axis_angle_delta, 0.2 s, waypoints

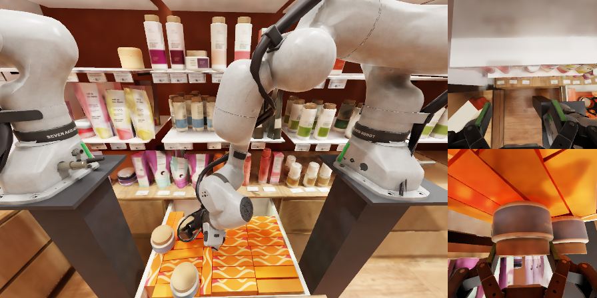R 22 137 259, 37 64 -67, -87 50 -1, 76. L 137 683 956, 49 -1 -87, 1 -100 2, 91. Camera -427 -3 851, 89 -3 -46, -2 -100 1

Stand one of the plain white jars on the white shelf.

right position: 0.0 -0.1 1.5; rotation: 0.13 -0.68 -0.72 0.1; gripper: 3.5
left gripper: 9.1
